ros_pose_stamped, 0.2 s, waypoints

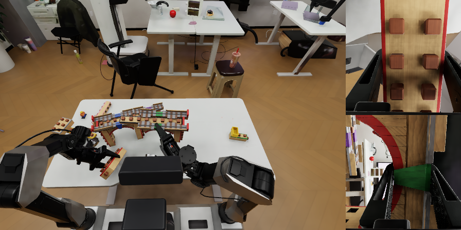R 267 -14 283, 85 51 15, -19 3 98, 38. L 201 197 116, 4 -69 -72, 40 -65 65, 63. Camera -86 -54 804, 62 -4 -78, -4 -100 1
right_pose: {position: {x: 0.2667, y: -0.0138, z: 0.2826}, orientation: {x: 0.288, y: 0.586, z: 0.636, w: 0.412}}
right_gripper: {position: 0.0384}
left_pose: {position: {x: 0.2012, y: 0.1970, z: 0.1160}, orientation: {x: 0.907, y: 0.196, z: -0.055, w: 0.369}}
left_gripper: {position: 0.0634}

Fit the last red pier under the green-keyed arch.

right_pose: {position: {x: 0.2668, y: -0.0138, z: 0.2820}, orientation: {x: 0.290, y: 0.585, z: 0.635, w: 0.413}}
right_gripper: {position: 0.0000}
left_pose: {position: {x: 0.2056, y: 0.1937, z: 0.1180}, orientation: {x: 0.852, y: 0.324, z: -0.110, w: 0.397}}
left_gripper: {position: 0.0223}
